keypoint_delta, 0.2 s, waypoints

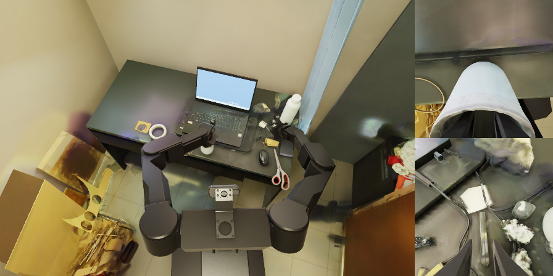R 370 1258 740, -31 76 57, 88 0 48, 24. L -17 1223 629, 0 100 3, 94 1 -35, 20. Camera 1298, -1 88 48, 100 1 0

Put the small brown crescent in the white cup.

R500509500498500501507500504 L500500500494500502506500498
